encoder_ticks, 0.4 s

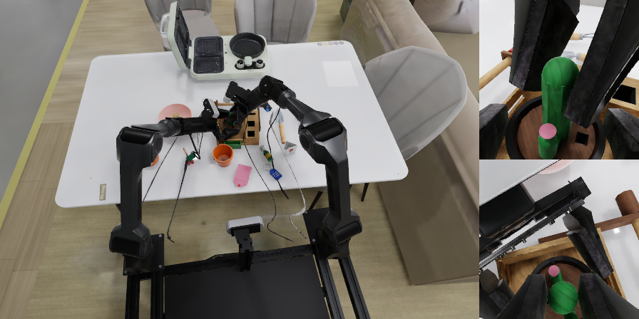R joints 23 123 -102 37 52 -68, 448 -6 102, 18 58 -79, 95 -32 -1, 22. L joints -13 132 -79 78 -55 -43, 448 -6 61, 28 -90 -34, -95 -30 0, 74. Camera -188 3 885, 50 -3 -87, -7 -100 -1
2307,3448,892,2471,2638,1271,22,1899,3547,1152,2933,1417,1558,74

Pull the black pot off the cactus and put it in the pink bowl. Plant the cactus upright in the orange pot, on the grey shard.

2308,3425,839,2440,2698,1323,15,1900,3546,1153,2935,1415,1557,67
